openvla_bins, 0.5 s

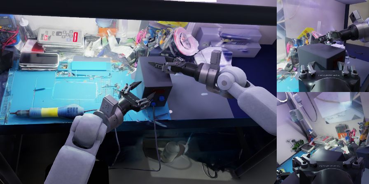R 62 -125 995, -87 -30 39, 47 -30 83, 96. L 32 -16 939, 59 -45 67, 77 57 -29, 65. Camera 864, 14 -59 -80

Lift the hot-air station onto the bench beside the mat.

133 129 125 129 126 127 225 137 127 127 130 129 128 135
